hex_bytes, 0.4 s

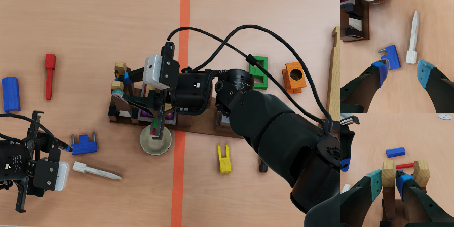R -84 759 274, -97 22 13, 13 -1 99, 14. L -184 833 163, 59 79 16, -19 33 -92, 33. Camera 914, 0 96 29, 100 0 0

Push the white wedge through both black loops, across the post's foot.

8017FD80780D7FA7F6FFF6D28AF98170779E856A77
